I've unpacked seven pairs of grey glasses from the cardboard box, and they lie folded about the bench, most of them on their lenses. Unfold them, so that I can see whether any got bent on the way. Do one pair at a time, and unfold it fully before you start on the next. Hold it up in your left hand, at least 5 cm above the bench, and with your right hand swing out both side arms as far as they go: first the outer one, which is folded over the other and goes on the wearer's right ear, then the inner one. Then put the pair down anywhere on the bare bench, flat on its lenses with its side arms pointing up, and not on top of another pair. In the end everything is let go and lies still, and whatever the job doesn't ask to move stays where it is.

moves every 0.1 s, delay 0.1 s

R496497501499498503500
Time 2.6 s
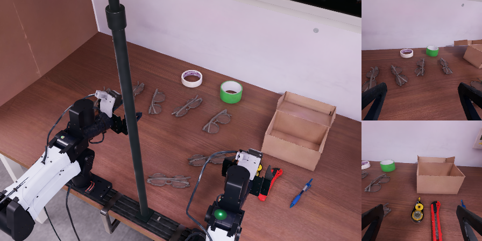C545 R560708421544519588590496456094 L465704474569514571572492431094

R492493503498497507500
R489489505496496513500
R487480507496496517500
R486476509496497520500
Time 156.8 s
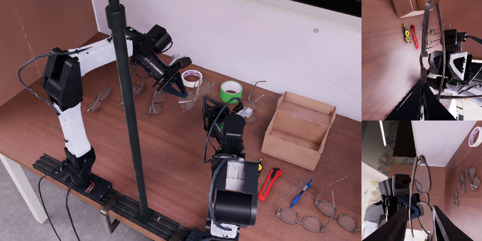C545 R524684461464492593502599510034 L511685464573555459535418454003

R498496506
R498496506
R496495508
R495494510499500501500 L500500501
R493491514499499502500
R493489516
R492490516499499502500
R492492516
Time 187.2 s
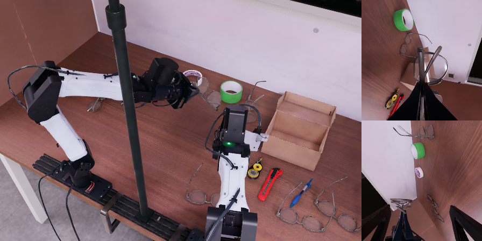C545 R539696448505545589476587457076 L519691480573542554538409519004

R476480508512499496500 L489516480494496492497
R485485504509501497500 L492518484495497495497
R490490505507502498500 L493517489495497496497
R491492507506502498500 L493516492496498497497
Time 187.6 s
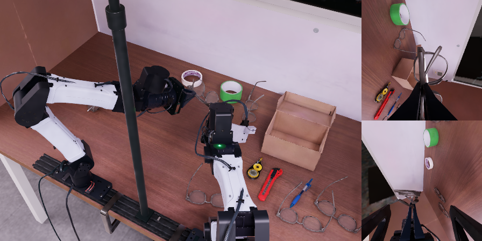C545 R531689451502534594480592467076 L516689475576534555525406523004

R491494509505502498500 L494515492496498497497
R493498508503502498500 L495515492497499498497
R495498506503502499500 L496516493497499499497
R498499503 L498519494
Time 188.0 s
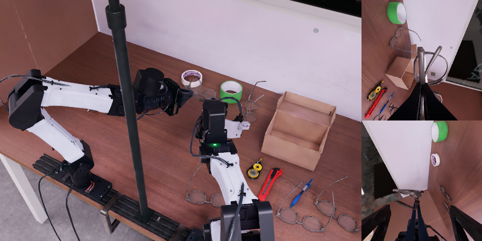C545 R527687454501528596482594472076 L514687474577529557517405526004

R501501503 L499520495498500503497
R502503505 L500521495499501504497
R502504507 L500520495499501504497
R503503507 L501520495499502504497
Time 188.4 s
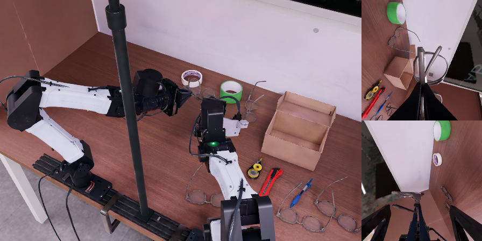C545 R527688456502528596481594473076 L514687474577528558515405526004

R503501505 L501519495499502504497
R503498503 L501520495499502505497
R502496501 L501520495499502505497
R502496501 L501520495499502505497
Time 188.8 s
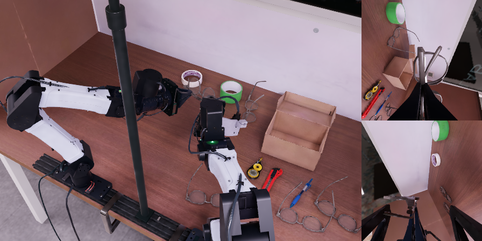C545 R527689457502529596482594472076 L514687474577528558515405526004

R502495501 L501520495499502505497
R502495501 L501521495499502505497
R502496501 L501518496499502504497
R502495501 L502513497499501503497
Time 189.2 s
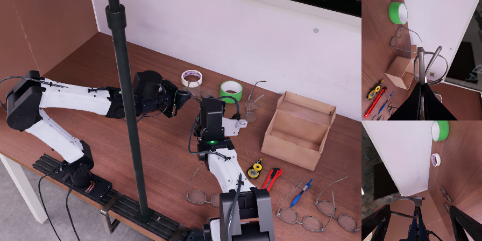C545 R527689457502529596482594472076 L513689473577530557517405527004

R502495500 L503510498
R502495500 L503510498
R502495500 L502510498
R502495500 L502510498
R503495500 L502510499
R503495500 L502510499
R502495500 L502510499
R502495500 L502510499
R502495500 L502510499
R502495500 L502510499
R504489505503502499500 L502506500
R506482509504503499500 L501500500500500500497
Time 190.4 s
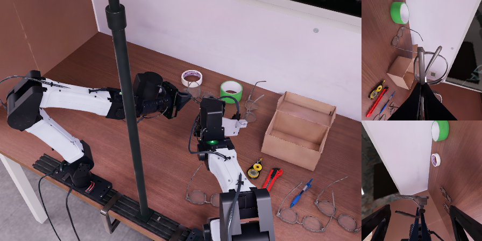C545 R527689458502528596482594472076 L513690473576531557518405527004

R506482514505503499500 L500497500
R506481516505503499500 L500497500
R507485516504502499500 L500497500
R508488516504502499500 L500497500
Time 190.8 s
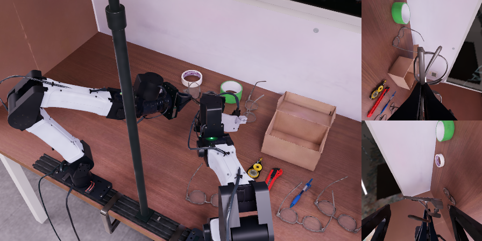C545 R528687461504526596481595475076 L514691473576531557518405527004

R507489515504502499500 L500497500
R504491513503501499500 L500497500
R503490511503501499500 L500497500
R504489509503501499500 L500497500
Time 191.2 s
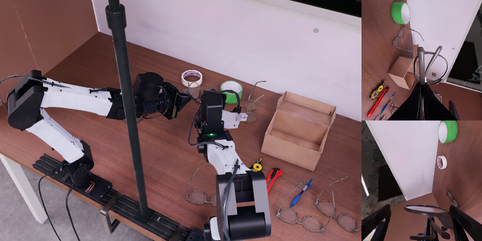C545 R528687465505525597481595477076 L514691473576531557518405527004

R503496505502500499465 L500498500
R501503502500499500465 L500497500
R501503501500499500484
R501502500500499500493
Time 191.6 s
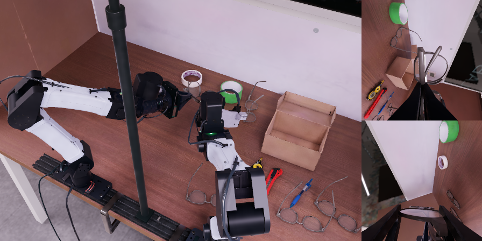C545 R528687466505524597481595477049 L514689473577529558516405527004

R501502500500499500493 L500502499
R501502500500499500493 L500502499
R501503500 L500502499500501502533
R501502500 L500502499500501502533
R501503500 L501500499500501501520
R500504499
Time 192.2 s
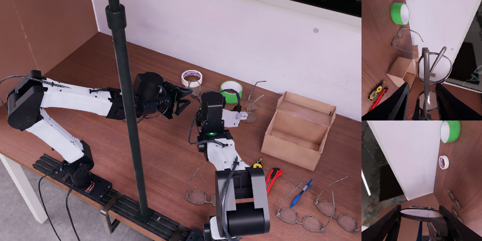C545 R529687466505523597480596478049 L513690473576530557517405527036

R502497501500500499490 L498500496
R503490503502501499490 L495501493500502501500
R500492504500499497490 L487498488501503503500
R497495504499497496490 L480497485503503505500
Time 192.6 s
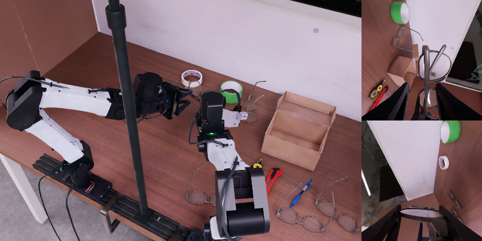C545 R529687466505523597481596478049 L512690472576531556519406527036

R496498508494493490490 L481500486506508507500
R495500511491490486490 L485505491509511511500
R495498513491488483490 L492514493511515515500
R494497513491486481490 L496517495513517516500
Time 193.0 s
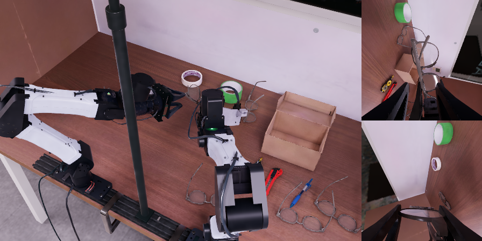C545 R528691468502534594492594466049 L507690468578535552528406520036

R494498511491485481490 L498520495513519516500
R494499511491484481490 L499521495513520516500
R495499510491483482490 L499521494513521515500
R495499510491482483490 L499521494513522515500
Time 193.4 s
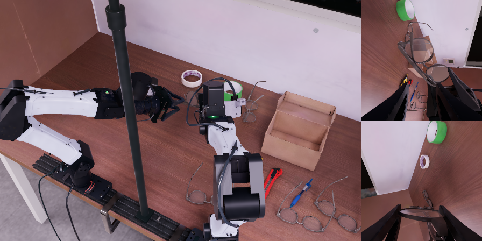C545 R527694470497546589511588454049 L506694467580540544542409505036

R495498508492480483490 L499522493513522515500
R494498508492479484490 L499521493513523514500
R494498506492478485490 L498519492514524512494
R494498506493478486490 L497519492514524511494
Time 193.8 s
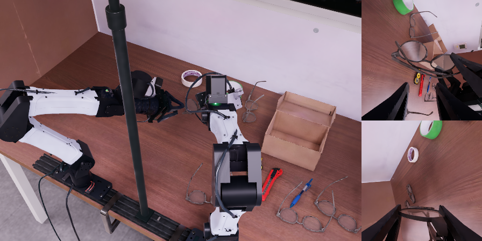C545 R527698471490561578536576446049 L506699466583546533553417483033

R495498504493477487490 L496518490514525509500
R494498503493477488490 L496518490513525509500
R494497503494476489490 L495516489513526507500
R494496502495475491490 L495514489513526506500
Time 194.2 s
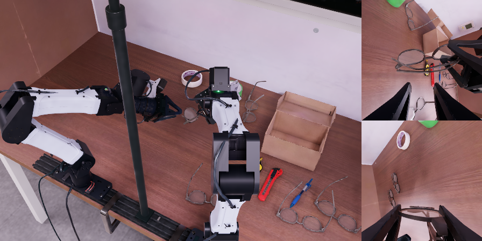C545 R526701470482572567556563446049 L504703464584550521554425462030

R495496501495474492490 L495512488514527503500
R494496499495473493490 L494512487514527502500
R493494499496472495490 L493510487514527500500
R493493498497472496490 L493509486514527499500
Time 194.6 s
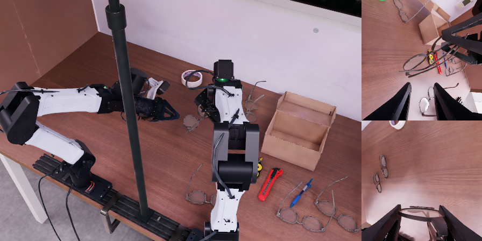C545 R525703468474581552572553454049 L502705462586550508545433441030

R493492498498472498490 L493506486514527497500
R492491497498472500490 L492505486514527495500
R492490496499472502490 L493503486515526493500
R492489496500472503490 L494503486515526491500
